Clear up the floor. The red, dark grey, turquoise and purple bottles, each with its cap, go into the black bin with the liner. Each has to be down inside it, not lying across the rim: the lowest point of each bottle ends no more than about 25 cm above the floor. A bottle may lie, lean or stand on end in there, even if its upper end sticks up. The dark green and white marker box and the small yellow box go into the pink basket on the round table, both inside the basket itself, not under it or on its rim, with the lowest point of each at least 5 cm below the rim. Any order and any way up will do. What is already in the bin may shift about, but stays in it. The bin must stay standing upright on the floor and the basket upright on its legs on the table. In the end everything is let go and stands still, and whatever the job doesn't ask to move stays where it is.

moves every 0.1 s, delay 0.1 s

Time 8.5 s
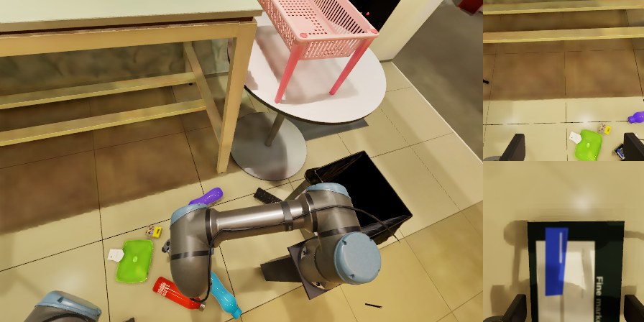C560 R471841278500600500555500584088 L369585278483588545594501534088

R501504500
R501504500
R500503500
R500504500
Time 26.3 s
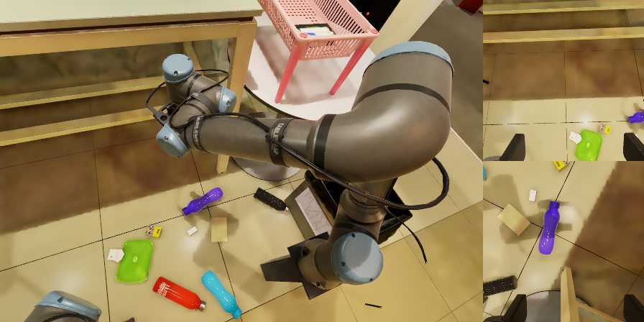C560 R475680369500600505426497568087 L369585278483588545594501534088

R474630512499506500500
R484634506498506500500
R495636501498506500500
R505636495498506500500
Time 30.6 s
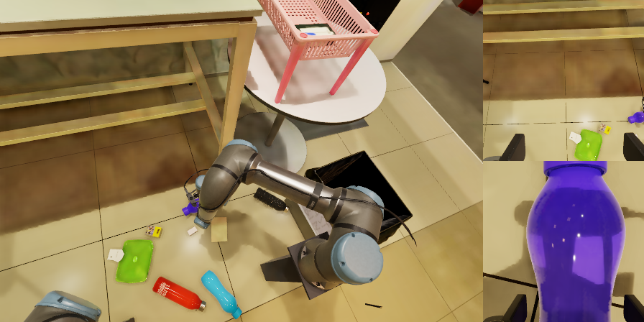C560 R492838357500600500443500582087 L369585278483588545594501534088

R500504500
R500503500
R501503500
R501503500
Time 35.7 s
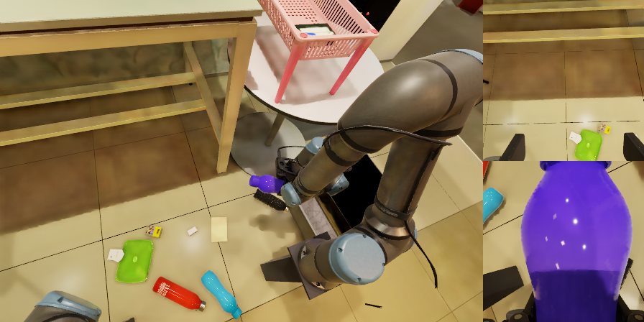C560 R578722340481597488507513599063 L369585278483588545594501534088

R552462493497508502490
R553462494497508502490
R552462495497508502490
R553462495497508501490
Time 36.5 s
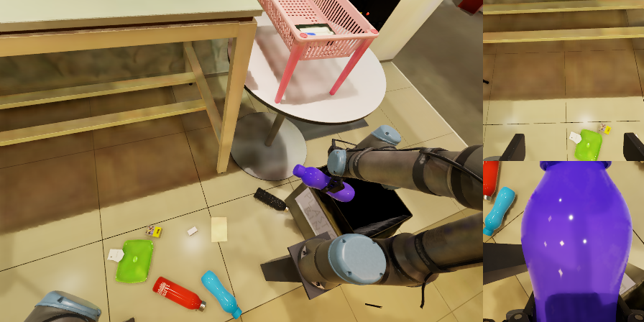C560 R617695336475596485526521594063 L369585278483588545594501534088

R554462495497507501490
R554462495497508501490
R549467496497507501490
R544470496497506501490
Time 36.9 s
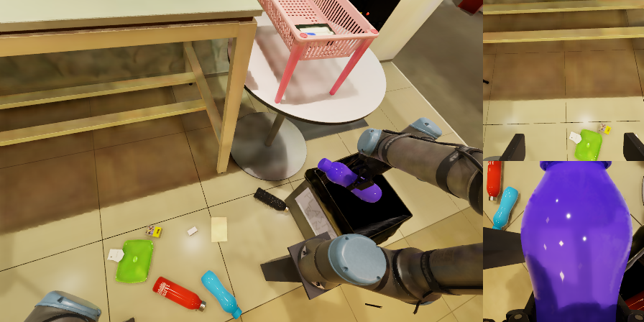C560 R636681334473595484534525591063 L369585278483588545594501534088

R533477497498505501490
R526482498498504500490
R513492498
R506497499
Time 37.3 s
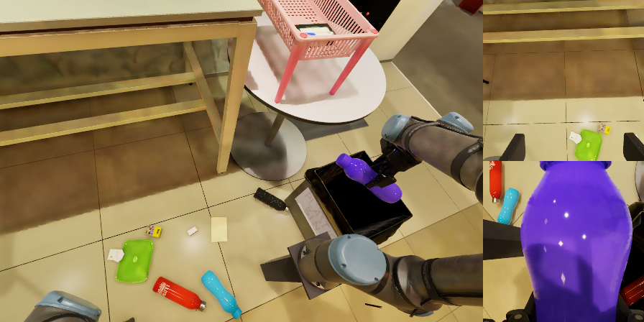C560 R648673333471594483539528588063 L369585278483588545594501534088

hold
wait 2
R502504501
R506513506499502500490
R513527512499504500490
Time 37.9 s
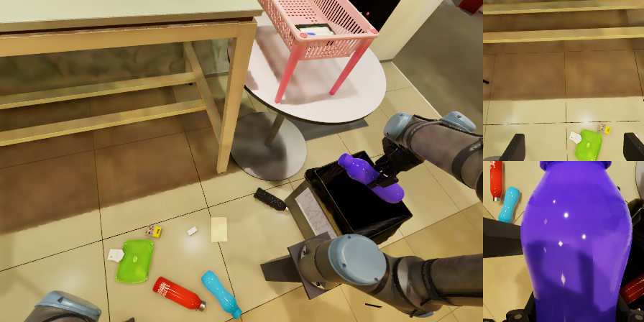C560 R649674333471594483540528587063 L369585278483588545594501534088

R519542517498506500490
R524557519497508500490
R526571518496509499490
R527583514495510499490
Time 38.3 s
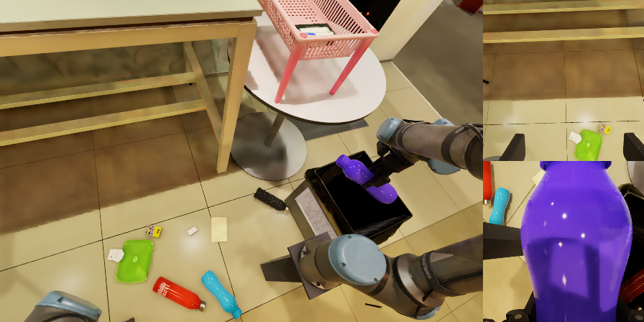C560 R655689339470594482546530583063 L369585278483588545594501534088

R526592507495510499490
R524598501495511500490
R519600492495511499490
R514599485495511499490
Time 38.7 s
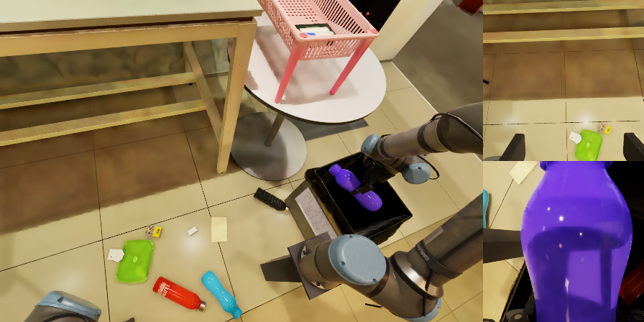C560 R664722342468593481557535575063 L369585278483588545594501534088

R509593479495510499490
R504584476496509500490
R501570476497507500490
R499553480497505500490
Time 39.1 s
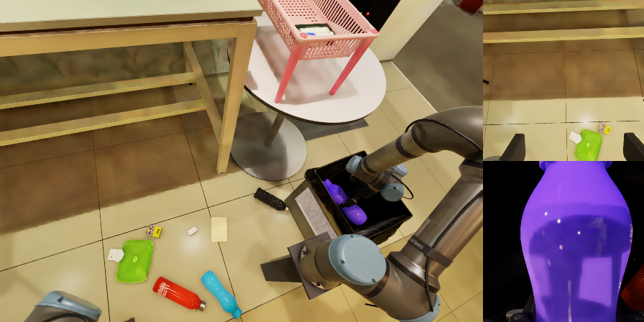C560 R667755335467592479565538565063 L369585278483588545594501534088

R499533487498503500490
R499515494
R500504498
hold
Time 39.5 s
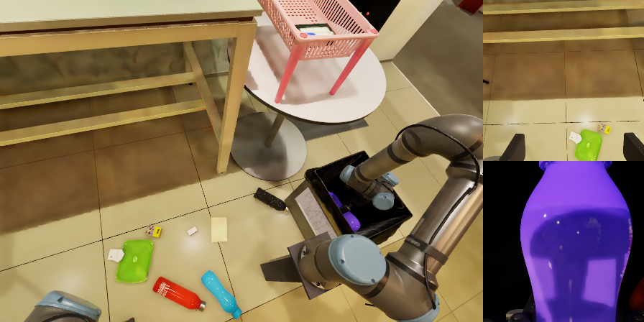C560 R667766330466592479568539562063 L369585278483588545594501534088

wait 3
R501507503
R504527509499502501490
R506555515497505502490
R506581518495507503490
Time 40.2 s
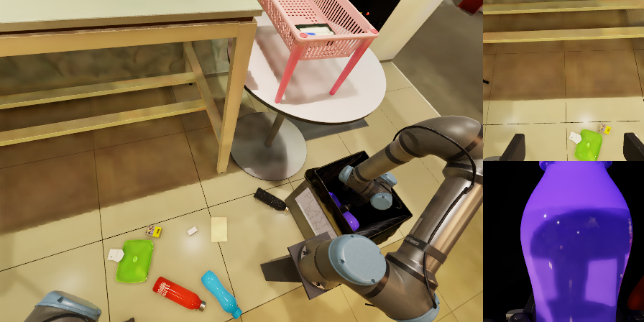C560 R668772332465591479568540561063 L369585278483588545594501534088

R503601514494507504490
R499611507493507504490
R492612497493508504490
R487601490494507503490
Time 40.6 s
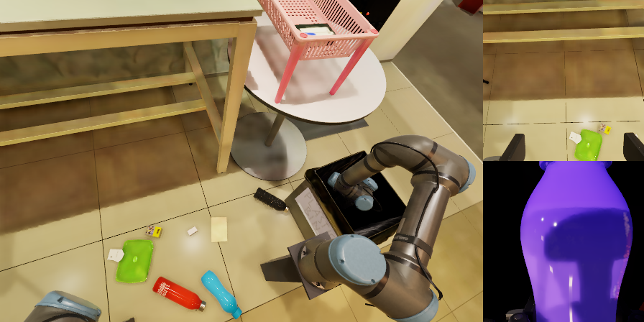C560 R669807337460588475571547552063 L369585278483588545594501534088

R486583487495506503490
R489554489497504502490
R494524494498502501490
R497505498
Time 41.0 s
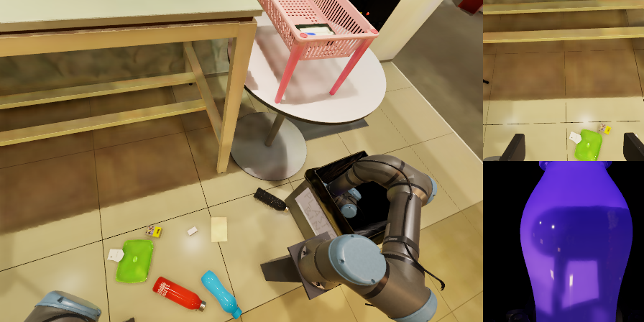C560 R665834333455585474573552544063 L369585278483588545594501534088

hold
hold
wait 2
R500499500500500500519
R500499500500500500519
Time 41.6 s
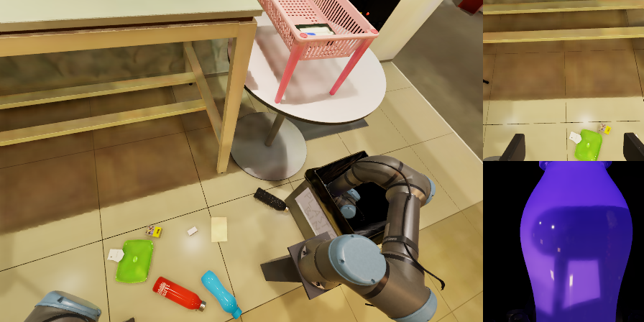C560 R665835333455585473573552544063 L369585278483588545594501534088

R500499500500500500519
R501499501500500500513
R502493501
R503487502
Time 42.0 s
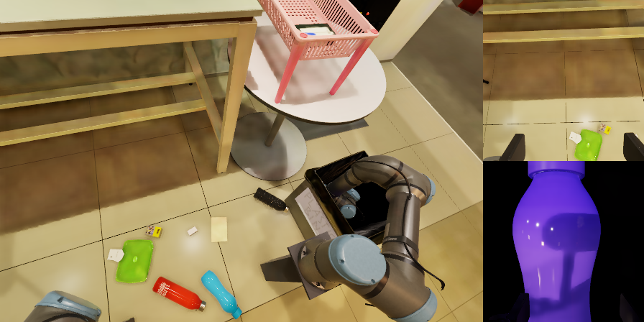C560 R665834333455585473573552544082 L369585278483588545594501534088

R504473503
R505463503
R505448504501500499500
R504441505
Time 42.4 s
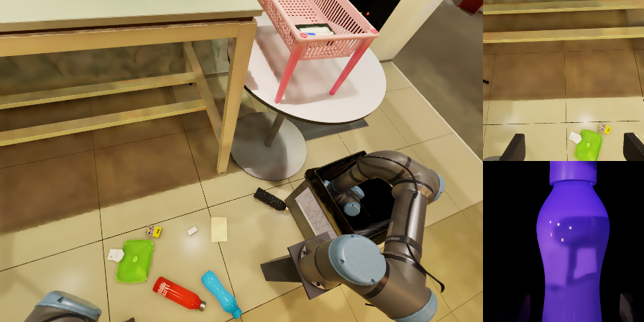C560 R666824334455585473573552543082 L369585278483588545594501534088

R501435506502499498506
R500435507502499498506
R498435506502499497505
R497436506502499497500
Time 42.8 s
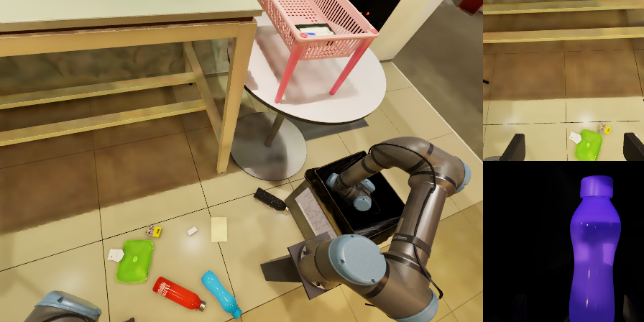C560 R666802336457587474574550545087 L369585278483588545594501534088

R496436507502499497500
R496436507503499497500
R496436508503499497500
R496436507502499497500
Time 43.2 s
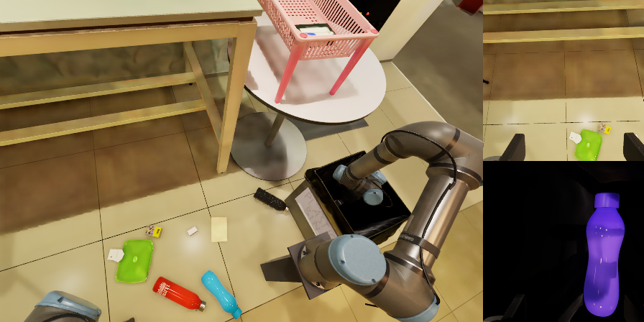C560 R665778338461589476575546547088 L369585278483588545594501534088

R496436509502499496500
R495436508502499496500
R493436508503499496500
R492436508504499496500
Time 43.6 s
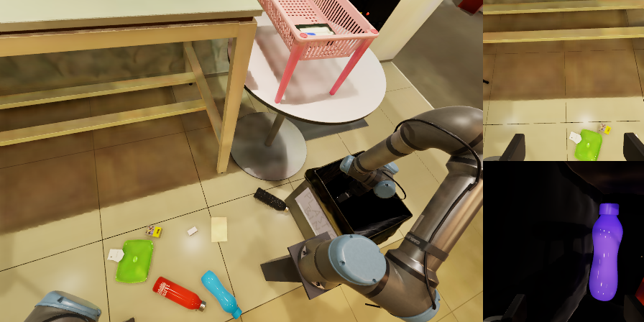C560 R663755341465591479577541550088 L369585278483588545594501534088

R489437507504500495500
R487437506504499494500
R480440503504500493500
R475441501505500492500
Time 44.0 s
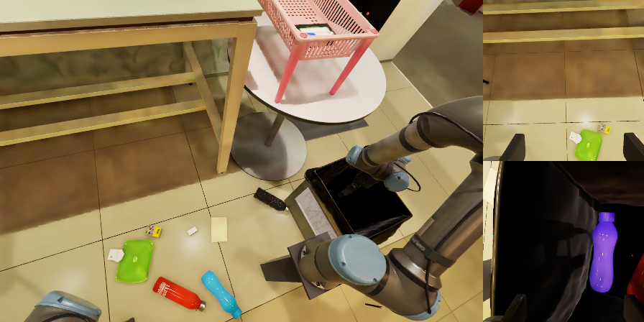C560 R659733343471594483579533552088 L369585278483588545594501534088

R466447497506501491500
R461450495506500491500
R459460493506501492500
R462466494506501492500
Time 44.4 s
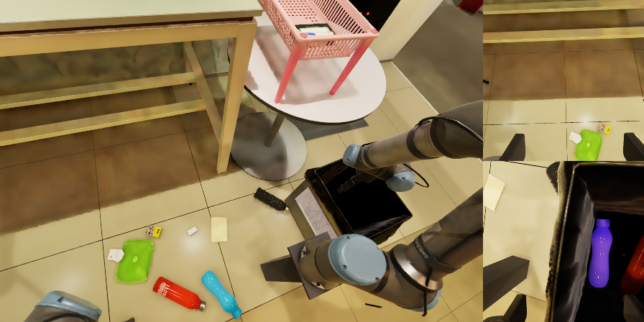C560 R647713342481598490582521554088 L369585278483588545594501534088

R469477494504501494500
R475481495503501495500
R487491497
R494496498
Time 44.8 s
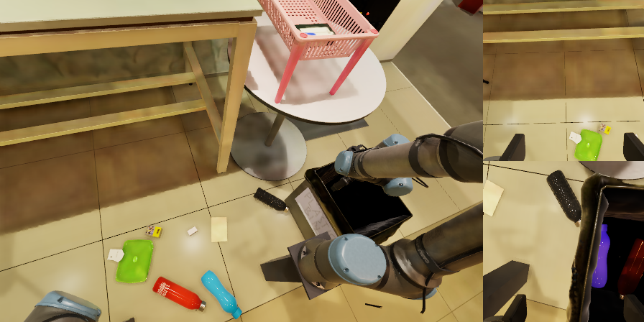C560 R636705340489599495584512553088 L369585278483588545594501534088

hold
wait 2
R494504503
R478512510500499501500
R454523517499499502500
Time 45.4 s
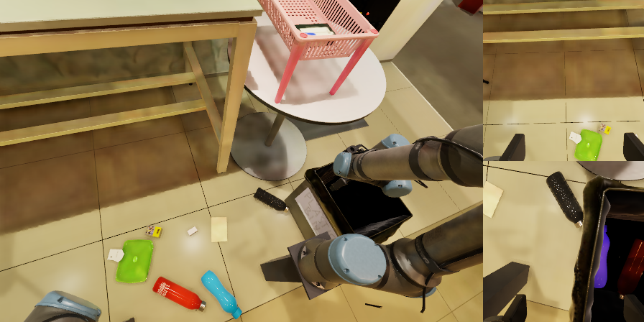C560 R634705340489599495584512553088 L369585278483588545594501534088

R429534520499499504500
R410542515497500505500
R397547504496500506500
R391547488494499506500
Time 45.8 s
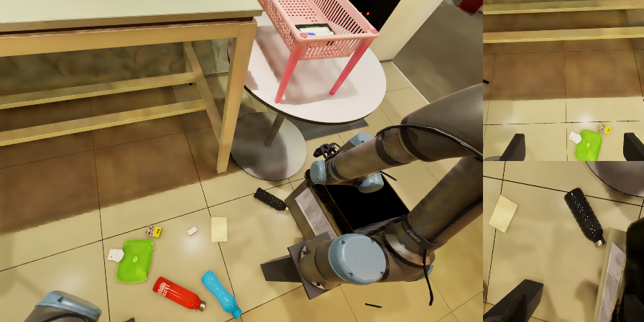C560 R609717346484599494583517554088 L369585278483588545594501534088

R393545472493499505500
R404540459491499504500
R419535451491499502500
R437528451492498501500
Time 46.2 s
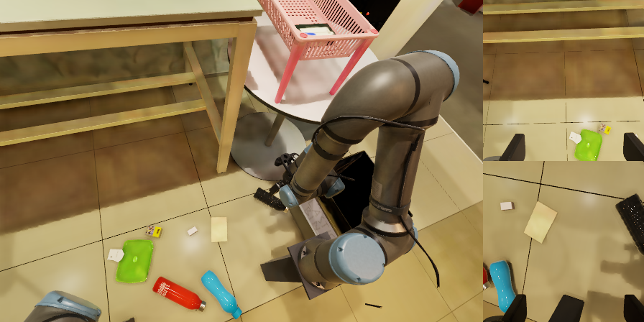C560 R572733336479597485581526553088 L369585278483588545594501534088

R456520457493499500500
R474512471495499500500
R489505486
R497501497
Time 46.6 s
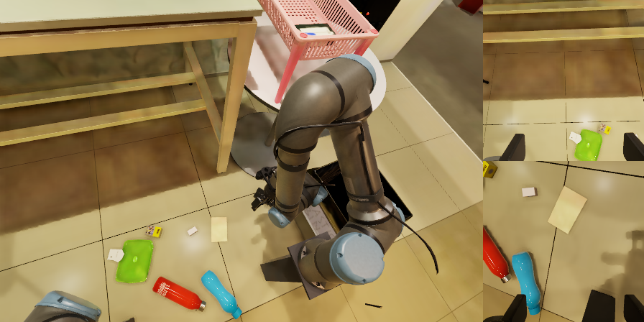C560 R557740323479595477580530552088 L369585278483588545594501534088

hold
hold
hold
hold
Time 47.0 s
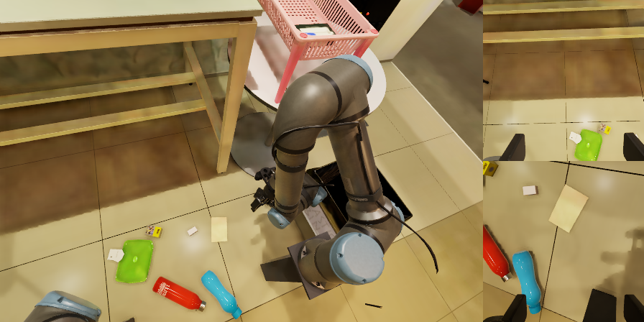C560 R557740322479595476580531552088 L369585278483588545594501534088

R497501500
R489506498
R478514496500499498500
R466523491500498497500
R456531486500497496500
R448538477500496496500
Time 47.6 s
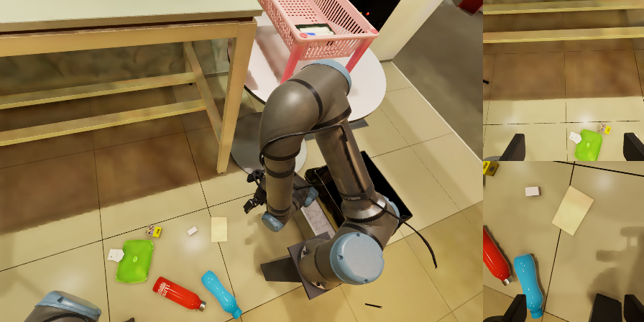C560 R548745320481595476580529553088 L369585278483588545594501534088

R443545468500495495500
R442550457501495495500
R444555447502495495500
R449559436502495495500
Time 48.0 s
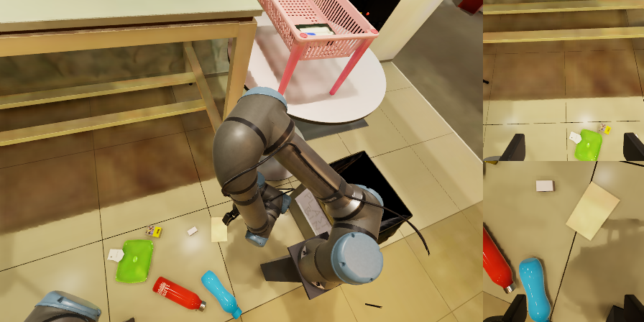C560 R527761308488596476578524558088 L369585278483588545594501534088

R457563427502495495500
R468564420502496496500
R480564417502496497500
R492562418502495497500
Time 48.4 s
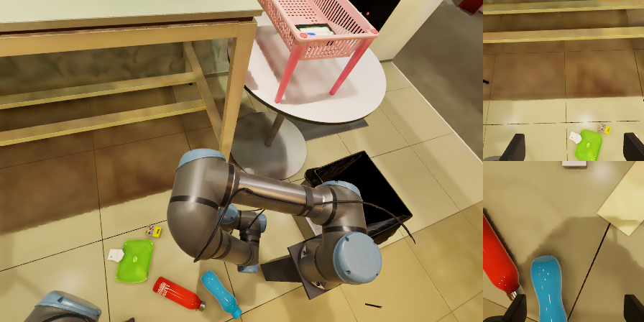C560 R512783282494597478576519563088 L369585278483588545594501534088

R504560422502495497500
R514556428502496498500
R521552437501497499500
R524545448501497499500
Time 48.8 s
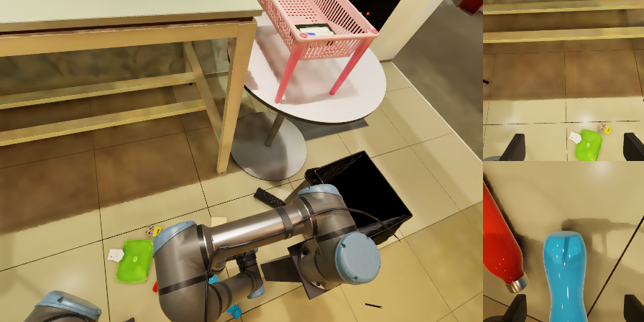C560 R514804254498598480572515567088 L369585278483588545594501534088

R525539458501497499500
R524531468
R520523478500498499500
R513514488
